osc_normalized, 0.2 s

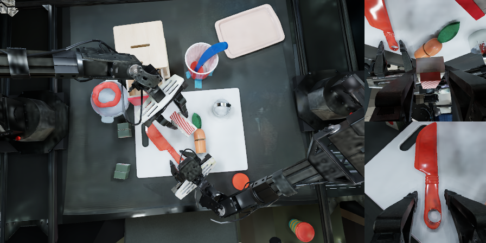R -148 28 18, 59 55 -59, 63 -77 -8, 38. L -40 12 110, -43 -39 -81, 69 -72 -1, 36. Camera -119 9 706, 13 -1 -99, -7 -100 0

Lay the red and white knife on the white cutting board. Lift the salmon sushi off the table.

[-0.007, 0.000, 0.038, 0.001, 0.000, 0.002, -0.26, 0.000, 0.000, 0.000, 0.000, 0.000, 0.000, 1.00]
